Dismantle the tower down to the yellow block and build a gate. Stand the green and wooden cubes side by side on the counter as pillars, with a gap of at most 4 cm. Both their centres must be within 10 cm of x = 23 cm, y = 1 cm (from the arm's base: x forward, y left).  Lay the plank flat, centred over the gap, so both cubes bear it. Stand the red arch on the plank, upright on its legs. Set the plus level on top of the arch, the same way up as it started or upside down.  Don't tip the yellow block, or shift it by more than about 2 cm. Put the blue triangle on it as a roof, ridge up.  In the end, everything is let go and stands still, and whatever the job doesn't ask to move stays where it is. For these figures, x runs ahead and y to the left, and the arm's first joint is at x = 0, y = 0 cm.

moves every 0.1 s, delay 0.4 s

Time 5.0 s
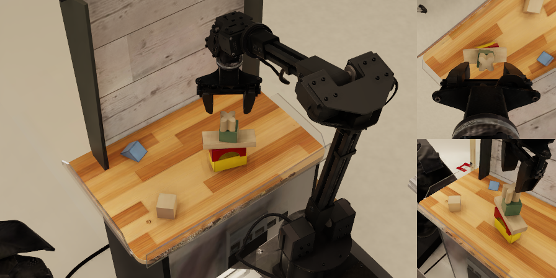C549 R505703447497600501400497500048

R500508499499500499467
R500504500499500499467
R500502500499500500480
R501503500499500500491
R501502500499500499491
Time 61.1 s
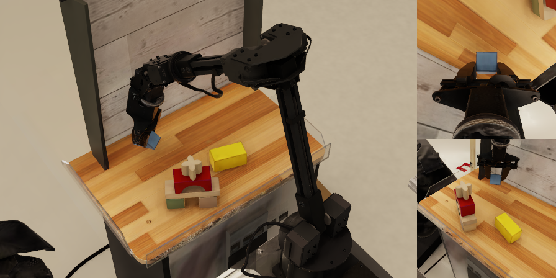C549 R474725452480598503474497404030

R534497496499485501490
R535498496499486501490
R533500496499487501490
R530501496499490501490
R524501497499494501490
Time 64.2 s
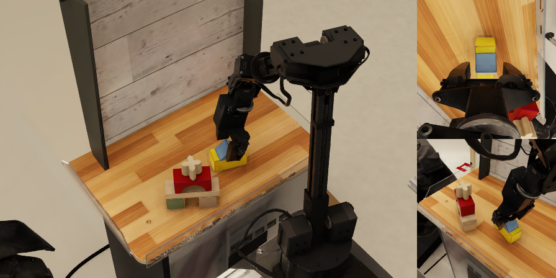C549 R506728447480597490531497405048

R498480500
R499490500
R500495499
R501495499
R500496499
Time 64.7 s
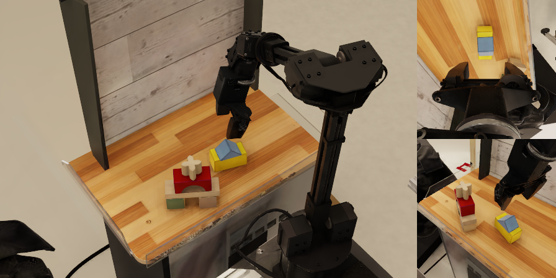C549 R506713447479597490530497405051

R500496500
R500497499
hold
hold
hold
hold
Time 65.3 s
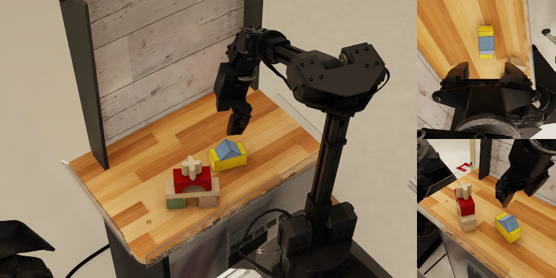C549 R506711447480598491530498405051

hold
hold
hold
hold
hold
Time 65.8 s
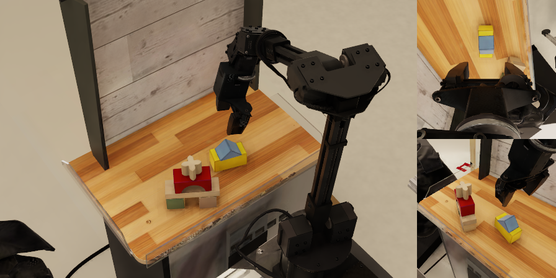C549 R506711447480598491530498405051

hold
hold
hold
hold
hold
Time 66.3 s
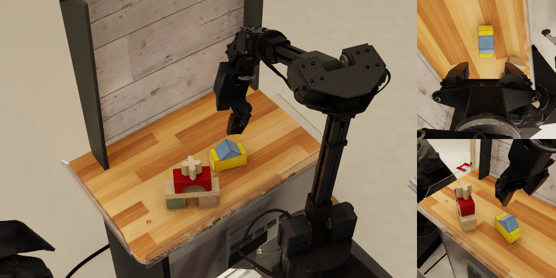C549 R506711447480598491530498405051

done
